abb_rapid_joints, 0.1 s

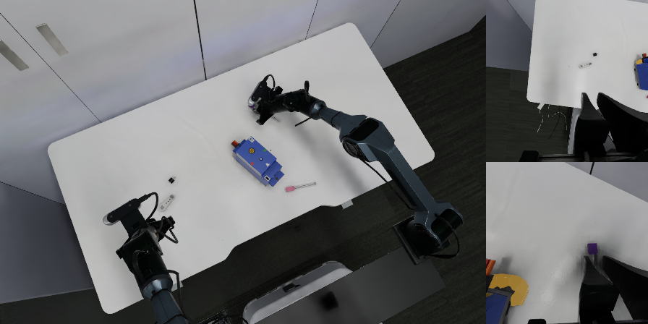R joints 14 163 -124 26 25 -43, 576 -108 18, 43 31 -85, 59 -80 1, 27. L joints 8 80 -48 1 42 -1, 298 352 271, 30 5 -95, 15 -99 0, 20. Camera 132 192 1229, 23 -13 -96, -43 -90 2
T_ROB_R: MoveAbsJ [13.9,163.0,-123.5,26.3,24.6,-43.0], vmax, fine, tool0;
T_ROB_R: g_MoveTo 26.6;
T_ROB_L: MoveAbsJ [7.8,80.5,-48.2,0.6,41.9,-0.7], vmax, fine, tool0;
T_ROB_L: g_MoveTo 20.0;

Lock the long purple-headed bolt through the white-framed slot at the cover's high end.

T_ROB_R: g_MoveTo 22.4;
T_ROB_L: g_MoveTo 19.4;
